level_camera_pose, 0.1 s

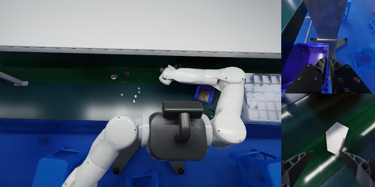R 219 987 411, 20 90 40, 79 9 -61, 80. L -28 1084 -22, 59 81 -2, -2 0 -100, 3. Camera 1030, 1 96 26, 100 -1 0
R555747353520590540579509439080 L493771244559581498498500400003

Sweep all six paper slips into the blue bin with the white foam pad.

R561745354532587537573502431080 L493771245559581498498500400000
